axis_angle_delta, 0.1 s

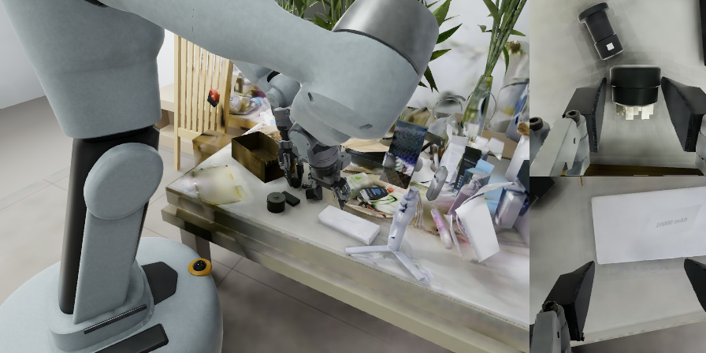R 451 -187 90, 37 13 -92, 34 -94 0, 64. L 483 27 22, 3 -26 -97, -99 -11 0, 41. Camera -49 -720 631, 41 73 -54, 87 -49 0

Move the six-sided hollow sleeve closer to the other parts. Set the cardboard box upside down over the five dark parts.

right position: 0.2 0.5 -0.1; rotation: -0.01 0.00 1.00 1.6; gripper: 6.4
left position: 0.0 0.0 1.2; rotation: -0.18 0.75 0.64 0.1
